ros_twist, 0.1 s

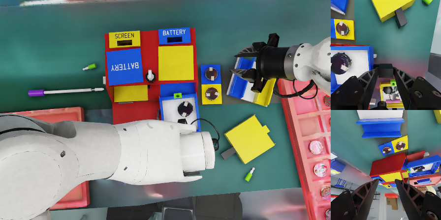R 494 -151 193, 23 62 -75, -94 34 0, 41. L 269 -13 97, 0 0 -100, -99 -11 0, 32. Camera 301 -1 868, 9 5 -99, 0 -100 -5

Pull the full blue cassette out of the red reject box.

right_twist: {linear: {x: 0.000, y: 0.000, z: 0.000}, angular: {x: 0.00, y: 0.00, z: 0.00}}
right_gripper: {position: 0.042}
left_twist: {linear: {x: -0.049, y: -0.065, z: 0.009}, angular: {x: -0.02, y: 0.02, z: 0.19}}
left_gripper: {position: 0.017}
